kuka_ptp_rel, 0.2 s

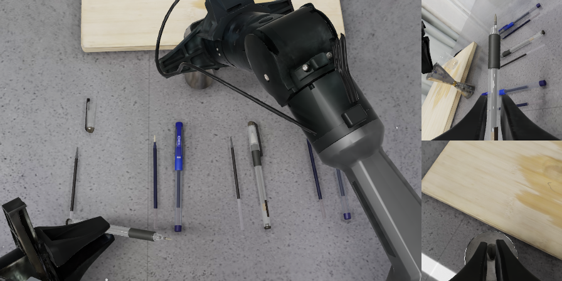R joints 29 117 -116 0 56 -1, 478 -26 129, 51 29 -81, 49 -87 0, 7. L joints -13 66 -20 70 -45 1, 241 91 108, 53 -79 -29, -67 -19 -72, 10. Camera 154 5 718, 30 -6 -95, -2 -100 6

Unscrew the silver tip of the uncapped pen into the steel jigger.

R: PTP_REL {A1 0.07, A2 0.07, A3 0.10, A4 -0.18, A5 -0.10, A6 0.06}
R: GRIP(0.0)
L: GRIP(0.0)
